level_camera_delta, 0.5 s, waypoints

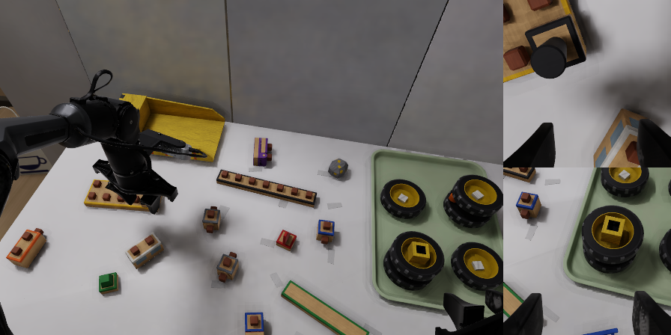R 275 472 162, -7 69 72, 100 2 8, 50. L -208 610 400, -1 100 -2, 92 0 -40, 46. Camera 693, 0 78 62, 100 0 0

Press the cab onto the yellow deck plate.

R501506497498499499501 L502489453501536499512
